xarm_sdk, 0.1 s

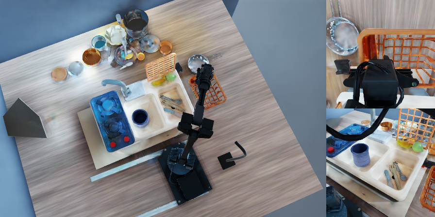R 267 -228 43, 5 -3 -100, -100 3 -6, 13. Camera -27 76 1131, 23 -9 -97, -41 -91 -1
arm.set_servo_cartesian([266.9, -227.9, 43.4, -176.8, -1.7, -91.9])
arm.set_gripper_position(198)

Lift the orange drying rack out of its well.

arm.set_servo_cartesian([265.8, -227.6, 27.9, -177.0, -1.0, -92.1])
arm.set_gripper_position(0)
